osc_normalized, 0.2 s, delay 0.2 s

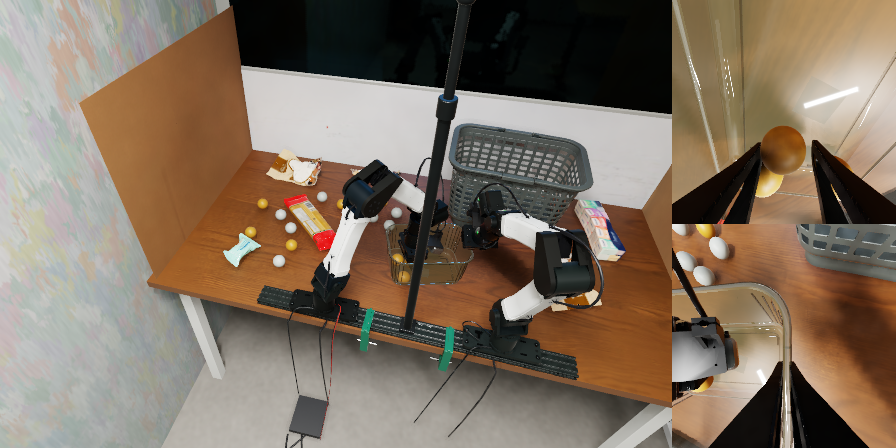R 282 -136 122, 47 25 -85, 27 -95 -13, 7. L 244 26 30, 0 2 -100, -90 -44 0, 47. Camera -691 41 1022, 71 18 -68, 25 -97 0

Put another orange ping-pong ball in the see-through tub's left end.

[0.000, 0.000, 0.000, 0.000, 0.000, 0.000, 1.00, -0.007, 0.043, 0.249, 0.015, 0.016, 0.001, 0.05]
